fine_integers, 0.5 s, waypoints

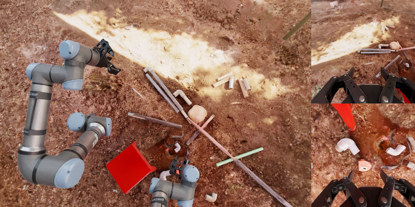R 368 -237 81, 0 1 -100, 83 56 0, 88. L 375 446 457, 49 0 -87, 1 -100 1, 88. Camera 260 -91 1320, 18 25 -95, 81 -58 0
36802,-23695,8075,-14674,-27726,-107,8760,37507,44580,45693,30365,251,7958,8760

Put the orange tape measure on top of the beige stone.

36634,-23978,1015,-14754,-27573,332,8760,37507,44581,45695,30365,251,7959,8760
